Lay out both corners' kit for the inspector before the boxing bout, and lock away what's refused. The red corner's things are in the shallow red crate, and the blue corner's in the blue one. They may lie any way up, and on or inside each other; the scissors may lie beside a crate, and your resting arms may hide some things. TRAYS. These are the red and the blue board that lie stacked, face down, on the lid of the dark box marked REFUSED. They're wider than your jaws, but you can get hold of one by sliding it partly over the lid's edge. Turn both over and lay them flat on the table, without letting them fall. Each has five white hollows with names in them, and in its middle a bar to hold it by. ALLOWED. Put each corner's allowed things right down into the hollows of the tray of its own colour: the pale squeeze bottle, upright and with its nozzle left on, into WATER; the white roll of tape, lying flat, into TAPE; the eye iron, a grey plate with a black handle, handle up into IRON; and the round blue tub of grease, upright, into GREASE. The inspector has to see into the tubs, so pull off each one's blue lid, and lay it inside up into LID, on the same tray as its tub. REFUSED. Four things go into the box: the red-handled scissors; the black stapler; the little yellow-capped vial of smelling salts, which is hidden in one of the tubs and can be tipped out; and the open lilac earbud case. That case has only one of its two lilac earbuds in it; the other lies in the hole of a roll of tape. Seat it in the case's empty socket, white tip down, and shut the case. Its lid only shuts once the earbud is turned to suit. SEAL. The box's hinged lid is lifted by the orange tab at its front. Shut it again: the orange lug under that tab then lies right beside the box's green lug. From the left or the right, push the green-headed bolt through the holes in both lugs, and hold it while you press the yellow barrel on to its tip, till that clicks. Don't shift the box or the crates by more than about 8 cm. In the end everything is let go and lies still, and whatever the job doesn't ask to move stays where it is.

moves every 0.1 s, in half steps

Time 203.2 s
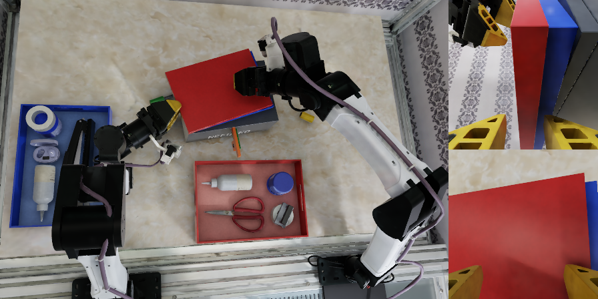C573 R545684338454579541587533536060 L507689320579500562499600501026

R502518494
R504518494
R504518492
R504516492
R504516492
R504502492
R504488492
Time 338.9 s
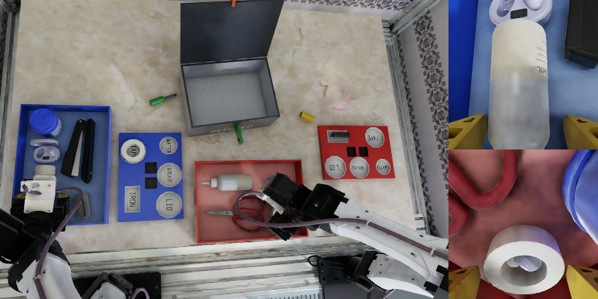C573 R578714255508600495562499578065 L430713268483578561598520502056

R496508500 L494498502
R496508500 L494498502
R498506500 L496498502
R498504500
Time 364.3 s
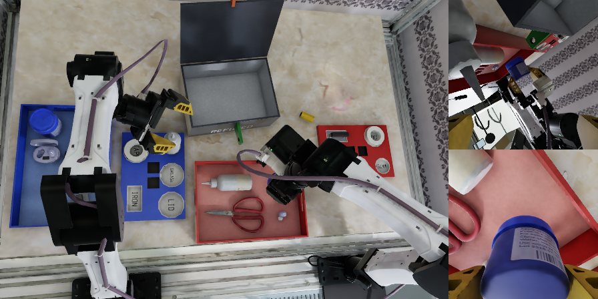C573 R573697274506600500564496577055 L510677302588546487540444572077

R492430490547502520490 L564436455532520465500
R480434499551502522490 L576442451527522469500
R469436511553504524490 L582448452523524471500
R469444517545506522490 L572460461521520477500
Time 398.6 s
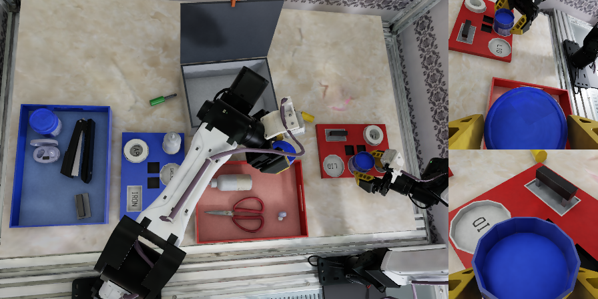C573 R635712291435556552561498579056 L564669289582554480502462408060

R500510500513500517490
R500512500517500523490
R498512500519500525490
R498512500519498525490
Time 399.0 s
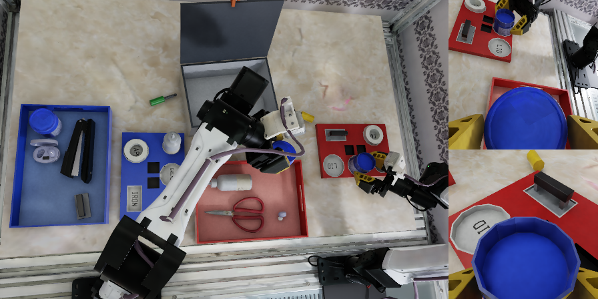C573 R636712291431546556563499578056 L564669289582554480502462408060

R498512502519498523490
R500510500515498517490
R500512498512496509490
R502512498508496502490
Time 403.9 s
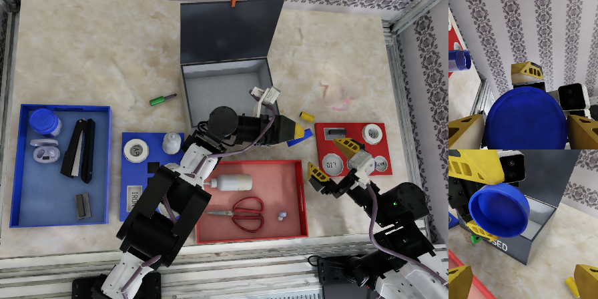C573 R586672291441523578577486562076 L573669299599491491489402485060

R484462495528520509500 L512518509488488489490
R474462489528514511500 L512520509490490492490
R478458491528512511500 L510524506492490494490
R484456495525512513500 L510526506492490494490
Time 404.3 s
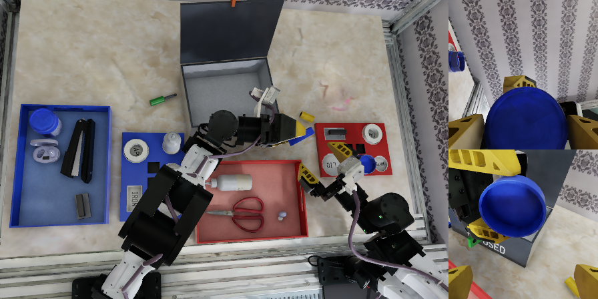C573 R582673290447521582581482556076 L573667299599488494487401489060

R488458495525510513500 L510528506494490494490
R492458496521506515500 L510528506496492496490
R494460494521504515500 L508524504498494496490
R492462492521502515500 L504510504
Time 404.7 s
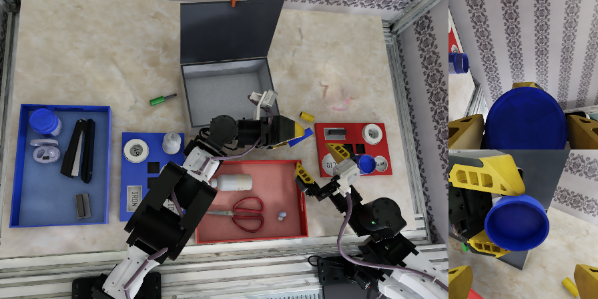C573 R581674290452518586583480551076 L575671300599487497486401491060

R489470487521500513500
R489470487521500513500 L500494500
R492462492519498515500
R494454494519498515500
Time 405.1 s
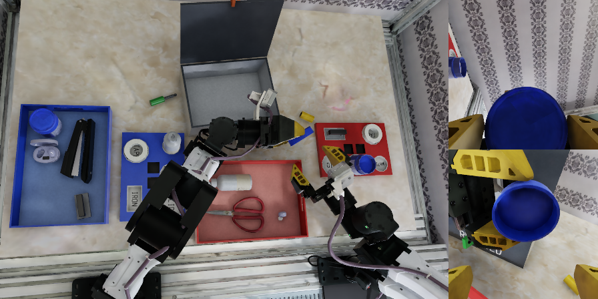C573 R580676289453517587584479549076 L574671300599485498485402489060

R494452494519496515500
R494456492517496513500
R492460490515494513500
R494464490514494511500
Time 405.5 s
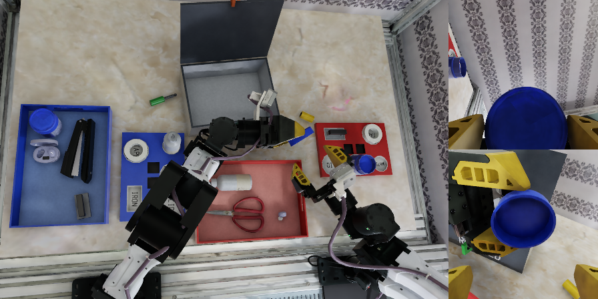C573 R580674289453513587585479548076 L574671300599485498485402489060

R496466492512496511500
R494474494510496506500
R494486496504496504500
R496498498
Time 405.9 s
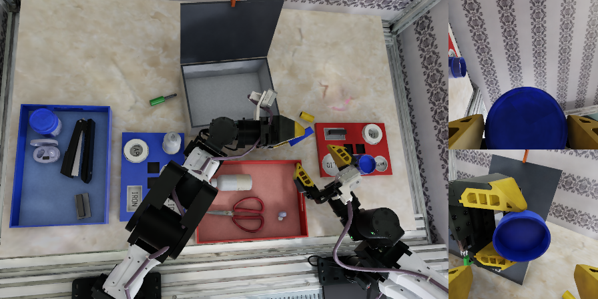C573 R580670289452507588586480548076 L574671300599485498485402489060

hold
R498504500
R498504500
R500504500
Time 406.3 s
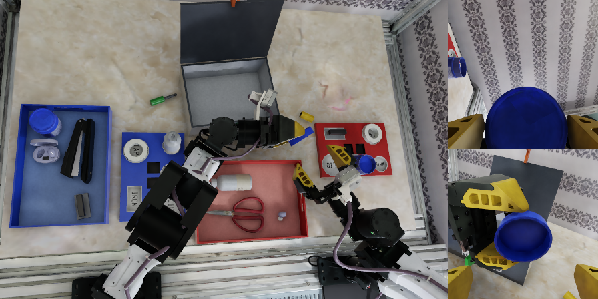C573 R579670288452507587585480549076 L574671300599485498485402489060

R500504500
R502504500
hold
R502504500
R500504500
R500504500
R500506500
R500504500
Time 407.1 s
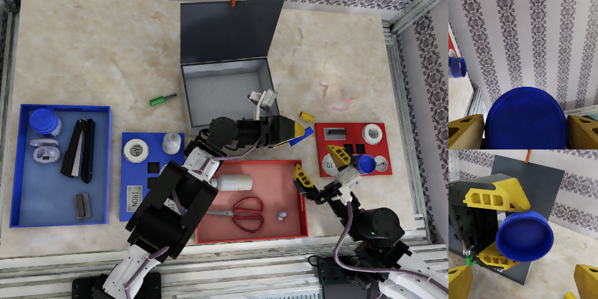C573 R579670288451507587585481549076 L574671300599485498485402489060

hold
hold
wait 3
R495498518
R491498532
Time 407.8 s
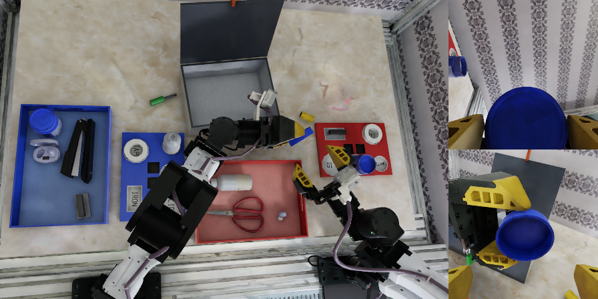C573 R579671289451509587585480549076 L575671300599485498485402490060

R489496532502498500500
R484480533506498502500
R479456531512496509500
R477444531516496511500
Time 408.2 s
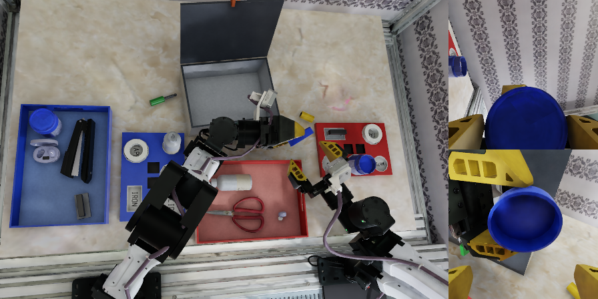C573 R579677292452515586584480550076 L575671300599485498485402490060

R479450531514496509500
R485456521514496509500
R483458521514498507500
R483460523512498507500
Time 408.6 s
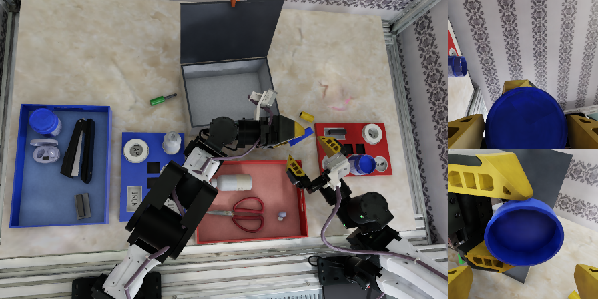C573 R577675294451513586584480551076 L575671300599485498485402490060

R481462527512498507500
R483462525512498507500
R487462519512498507500
R489462516512498507500
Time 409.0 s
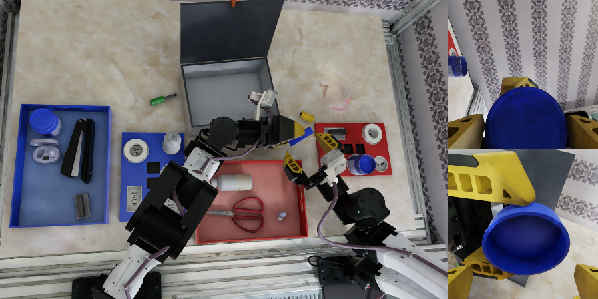C573 R576676296451513586584480551076 L575671300599485498485402490060

R491460514512498507500
R491462514512500507500
R491464514512500507500
R494470510510500504500
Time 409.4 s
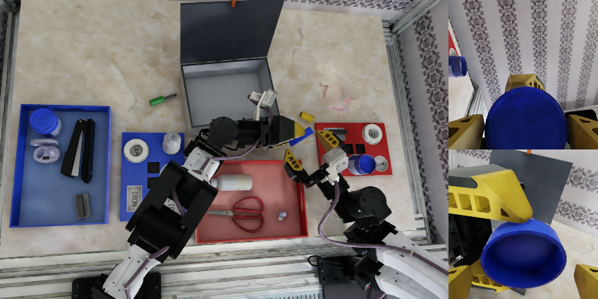C573 R575673297450510586584481551076 L575671300599485498485402490060

R498482506506500502500
R500492502
hold
hold
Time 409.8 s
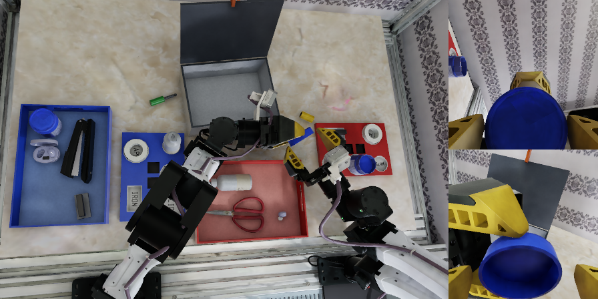C573 R575671298450507587584481550076 L575671300599485498485402490060

hold
hold
R500502500500500498460
R500502500500500498460
R504500502500502500460
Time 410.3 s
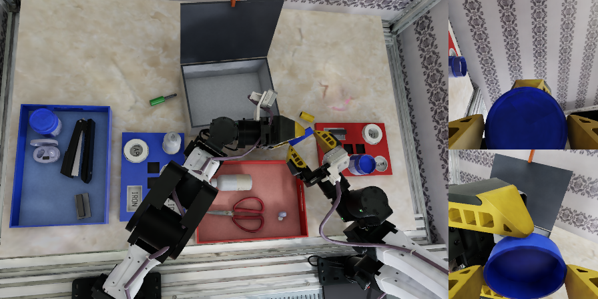C573 R574671298449507586584481551060 L575671300599485498485402490060

R504502502500502498460
R502502502500502498460
hold
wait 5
L500500500500500500515
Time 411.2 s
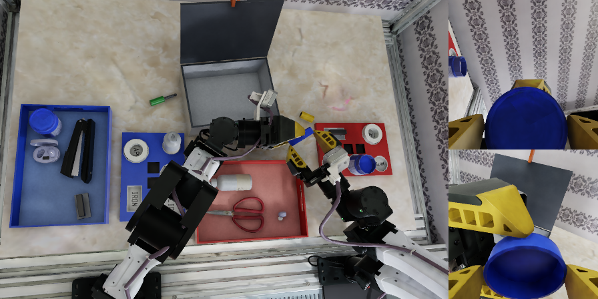C573 R574671298449507586584481551060 L575671300599485498485402490060

L500500500500500500515
L500500500500500500513
hold
R498502498
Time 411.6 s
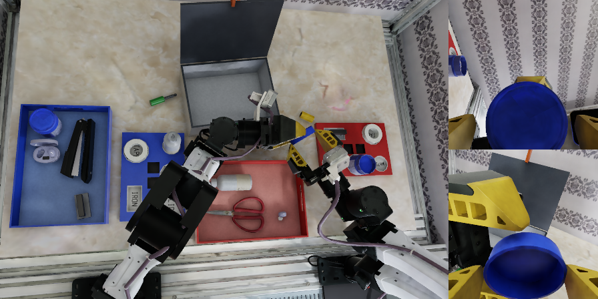C573 R574670298451507587584479550060 L575671300599485497485402490073

R498502496
R498502496
R498502496
R498502496 L484502505
R498502498 L470504507
R498502498 L448508506500498500500
L430510503
R500496498492498496490 L436504499
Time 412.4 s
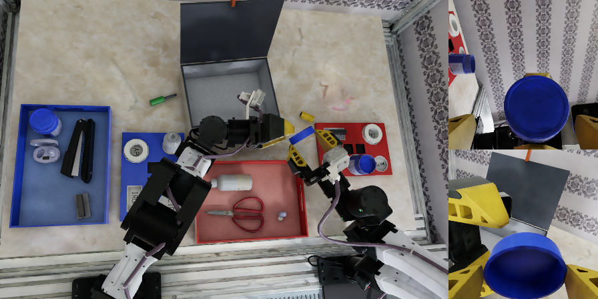C573 R575671298451508587584479550060 L568675302599487500487401492073

R500490498484498489490 L452490492
R506482496475496481490 L471476481508502504500
R514482495467496472490 L477472471507502512500
R524508491458494464490 L466462462511498527500
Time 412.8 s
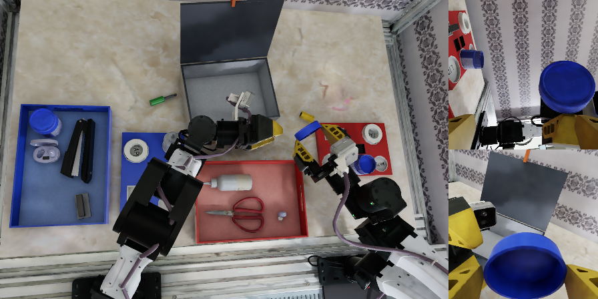C573 R576663299451517586583479551060 L563676301600492500492401494073

R531536485448492456490 L452450458514496537500
R537560480444490453490 L432462457514494543494
R541564474446490454490 L416490460510492548494
R531560471458488464490 L431526467498494542500
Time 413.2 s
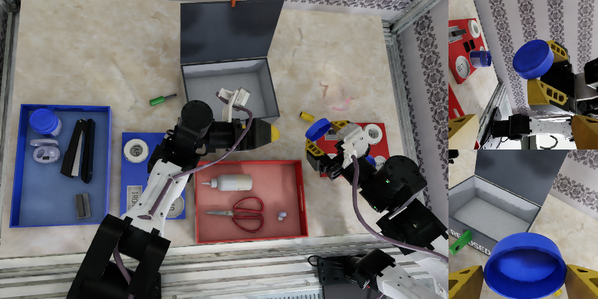C573 R582664299456543579579477556060 L554665297600508505509402482068

R529560473459488466490 L428546461492496542500
R531558475461488466490 L422546458492496542500
R533548479465490468490 L416528460498496538500
R535542480467488470490 L408510464504494536500
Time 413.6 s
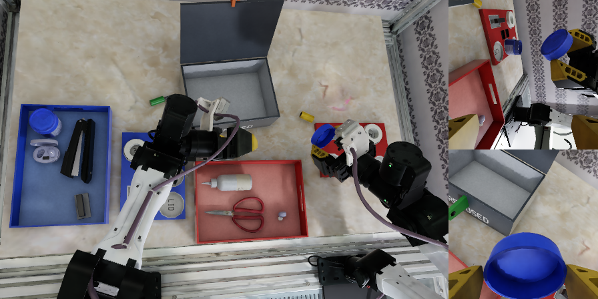C573 R587669298462561570575476561060 L543673292596528507528405488068

R535544478467488470490 L409502466508496534500
R537544480465488470490 L405502466508496536500
R525538479473488479490 L431496469507500526500
R525538479473488479490 L431498467507500526500
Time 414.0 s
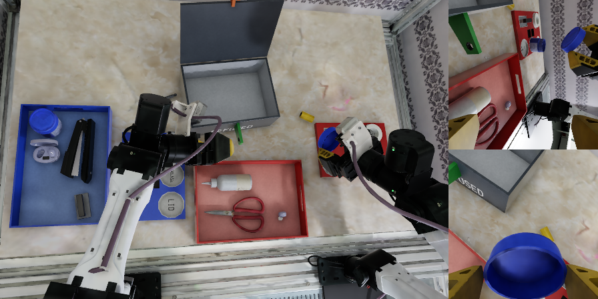C573 R593672297469573561572476565060 L530675290590542511543411487068

R529540477471488477490 L427500467507500526500
R535540482469488475490 L413498466507500530500
R527534481475490481490 L433490473509500522500
R529538477473490481490 L433492469507502522500
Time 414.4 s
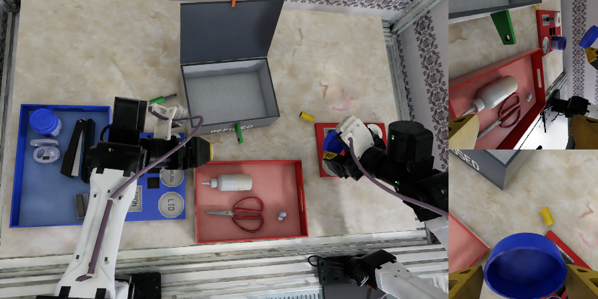C573 R598676296475582552569477569060 L518678289584553513554417487068

R531540477471490479490 L427496467507502524500
R539542480467490474490 L413498466507500528500
R529536481475490479490 L435490473507500522500
R533536477473490477490 L437492469507502522500
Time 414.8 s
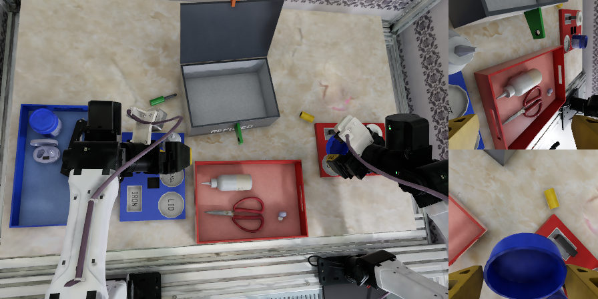C573 R601679295480588543566480573060 L507680287578561516563423488068

R539538478471492475490 L431494471507502524500
R545542480467492472490 L415498470507500526500
R537538480473494477490 L435494475505500522500
R537538476471492477490 L439496473505502522500
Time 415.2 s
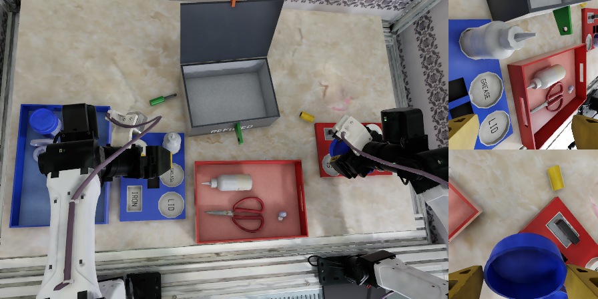C573 R606684294488594532563482576060 L495683285569570518572432487068

R539538476469492475490 L435498473505502524500
R545542478465492470490 L419502474505500528500
R535538476471492477490 L437496477503500522500
R535536472469492477490 L439498477503502524500
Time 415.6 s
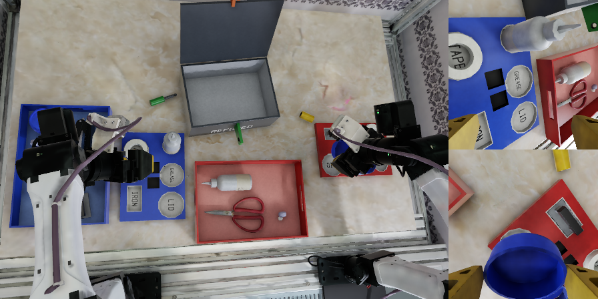C573 R610688294496597522560484578060 L484686284560577521580441487068

R535534472467492474490 L435504479503500526500
R539540474463492470490 L419508480503498530500
R533534471469494477490 L439504481501498524500
R532534467467494474490 L439508483501500526500
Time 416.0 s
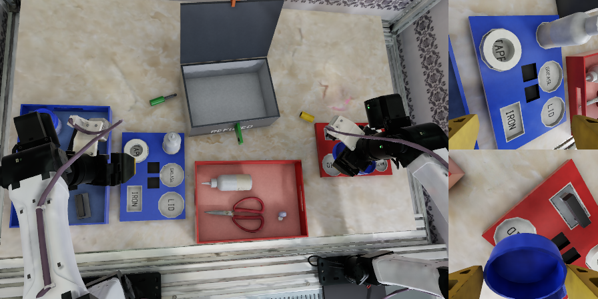C573 R613692294505599513558487580060 L474689283550583524587452488068

R532532467465492472490 L433512487503500528500
R531536469461492470490 L422516490503498532500
R528538465457490468490 L412524498504496538500
R526534463455490468490 L414530506506496542500
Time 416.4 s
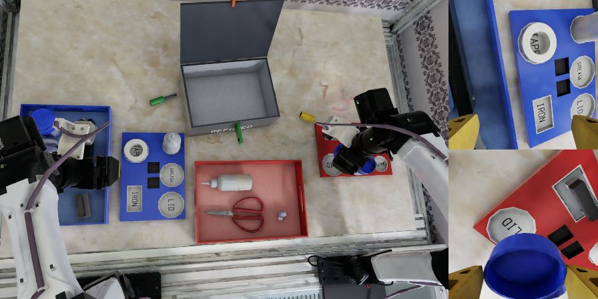C573 R616697295515599501557490582060 L463692283537589525593465489068

R520526463459490472490 L426530507504496536500
R518536463467492478490 L436536509504496536500
R516542461473494483490 L444536509502496536500
R514548461475494485490 L452534510502496534500
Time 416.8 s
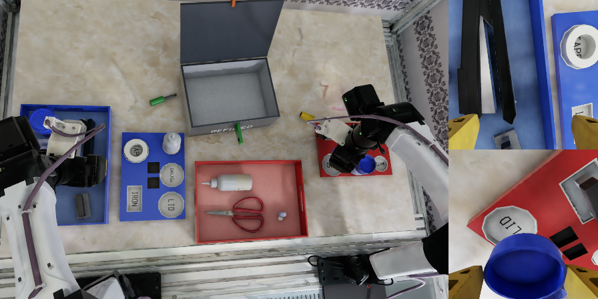C573 R617700295521598494555493583060 L454696284521594528598482490068

R514544461477494487490 L462524508503496526500
R512546462479496487490 L469522511503494526500
R512542464480496489490 L479520513503494524500
R510542466482496489490 L483520513503494524500
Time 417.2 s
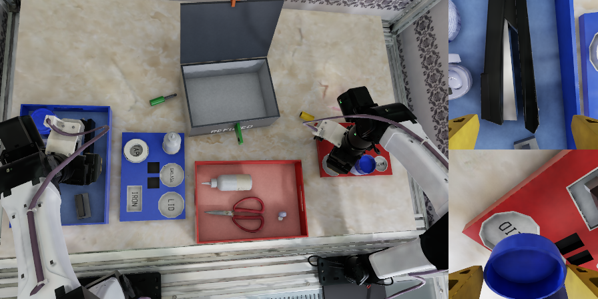C573 R617704295523597493554494584060 L450699286510595530599493490068

R510542464482496491490 L483516513503492522500
R510540462482496491490 L481514513503490520500
R510534464482496491490 L485514513503490520500
R510528464480496491490 L489514514503490520500
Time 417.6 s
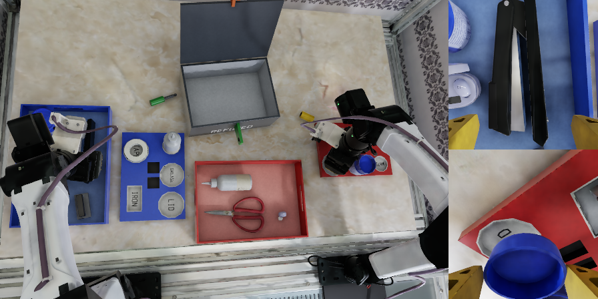C573 R617706295523597493554493584060 L449701289501595531599502490068

R510524462480496491490 L492512508503490514500
R510524462480496491490 L490508504502490510500
R510522462480496491490 L488504499502492506500
R510522462480496491490 L492504500502492504500
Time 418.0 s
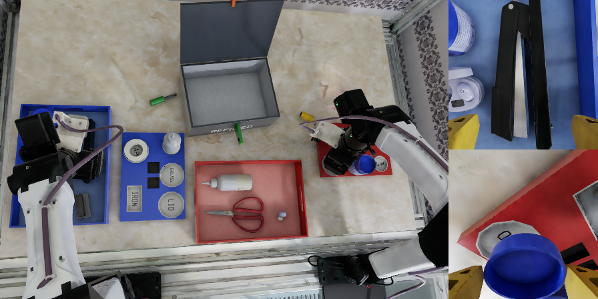C573 R617708294523597492554494584060 L449702290497595532599506491068

R510518464482496491490 L494504498500494504500
R509510470486496493490 L494504498500494504500
R507500478490498496490 L496504496
R505498486494498498490
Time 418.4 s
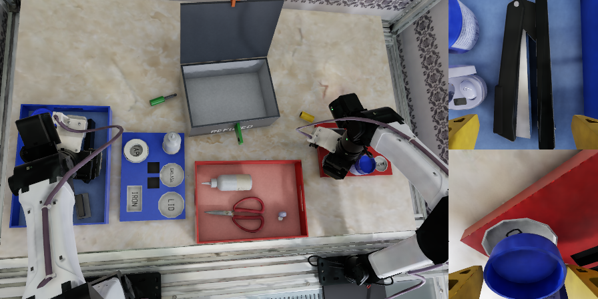C573 R618710291526596487553497585060 L448702289495595531600507494068

R502498490
R502498494
L500496502
hold
